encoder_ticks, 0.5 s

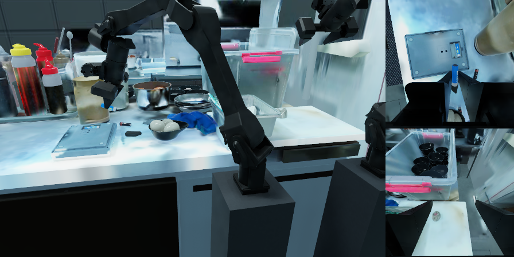R joints 0 70 74 -44 1 -1, 354 -173 281, 76 -1 -65, 0 -100 2, 86. L joints 43 118 104 -57 -8 -37, 329 507 113, 14 31 -94, 98 -16 9, 9. Camera -449 378 335, 91 -16 -38, -17 -98 -1
2049,2847,2891,1546,2057,2037,86,2538,3396,3229,1398,1962,1623,9

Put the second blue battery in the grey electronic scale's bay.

2049,2847,2891,1546,2057,2037,86,2574,3576,3404,1396,1949,1579,3
